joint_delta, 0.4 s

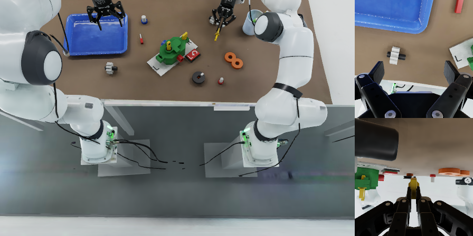R joints -5 66 24 -46 16 54 36, 516 -206 65, -86 30 -41, -30 -95 -6, 10. L joints -6 -14 -9 -127 -8 101 -21, 406 307 190, -25 -6 -97, 22 -98 1, 89. Camera -281 14 1001, 31 -1 -95, 1 -100 1

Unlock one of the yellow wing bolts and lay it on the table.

R521539486533481500513490 L500500500500500500500499
